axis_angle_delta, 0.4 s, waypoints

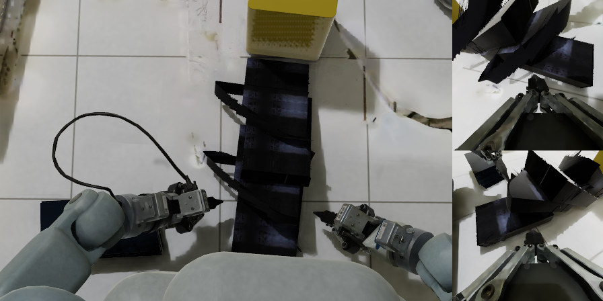R 213 -133 61, 28 65 -71, 92 -39 1, 0. L 222 57 62, 22 -67 -71, -95 -30 -1, 0. Camera 99 36 1434, 16 1 -99, 7 -100 0

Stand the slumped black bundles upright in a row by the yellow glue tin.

right position: -0.2 1.4 -3.7; rotation: 0.12 0.86 -0.50 0.3
left position: -0.5 -1.5 -3.8; rotation: 0.13 0.99 0.09 0.6
